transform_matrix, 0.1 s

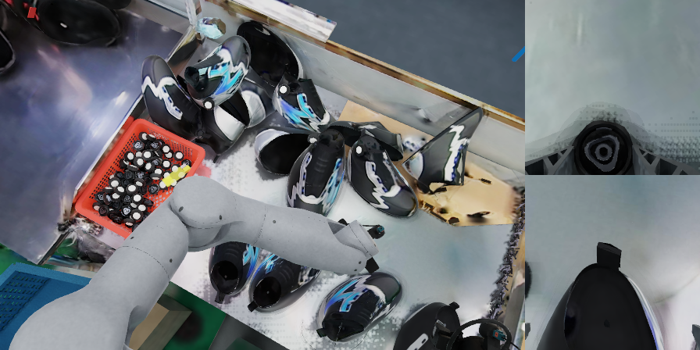R 311 -370 127, 47 3 -88, 15 -99 4, 82. L 414 -131 0, 32 -19 -93, -51 -86 0, 28. Camera 152 15 992, 31 16 -94, 45 -89 0
right matrix: 0.871 0.147 0.469 0.311 0.151 -0.988 0.030 -0.370 0.468 0.045 -0.883 0.127; gripper: 0.082
left matrix: 0.799 -0.507 0.325 0.414 -0.470 -0.862 -0.189 -0.131 0.376 -0.002 -0.927 0.000; gripper: 0.028

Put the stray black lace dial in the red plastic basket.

right matrix: 0.871 0.148 0.469 0.311 0.151 -0.988 0.030 -0.371 0.468 0.044 -0.882 0.127; gripper: 0.083
left matrix: 0.796 -0.507 0.330 0.416 -0.468 -0.862 -0.193 -0.132 0.383 -0.001 -0.924 0.002; gripper: 0.000
